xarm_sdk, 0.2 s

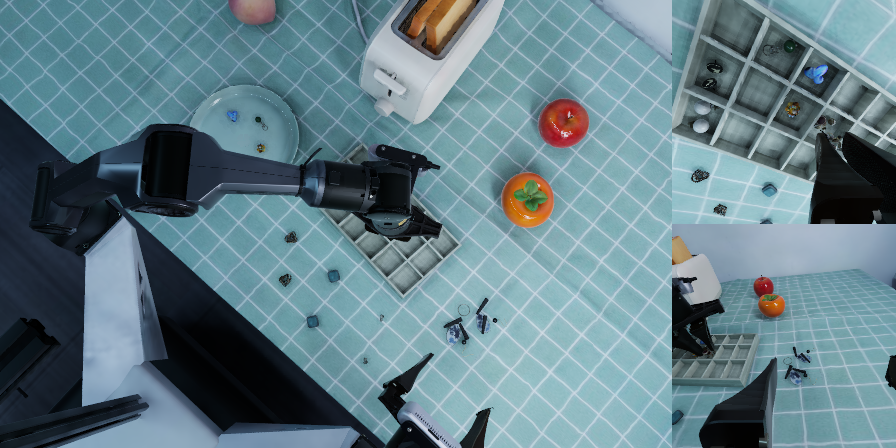R 172 -299 125, 93 0 -37, -4 -100 -7, 100. L 305 -84 46, 6 -7 -100, 39 -92 9, 17. Camera 113 -146 1030, 14 13 -98, 66 -75 -1
right.set_servo_cartesian([171.8, -299.3, 125.3, -168.6, -67.7, -12.6])
right.set_gripper_position(850)
left.set_servo_cartesian([304.6, -83.7, 45.9, 175.0, -1.5, 23.4])
left.set_gripper_position(149)

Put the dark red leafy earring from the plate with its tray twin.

right.set_servo_cartesian([171.9, -299.3, 125.4, -168.7, -67.7, -12.5])
left.set_servo_cartesian([304.0, -84.4, 42.0, 175.4, -1.4, 23.4])
left.set_gripper_position(258)
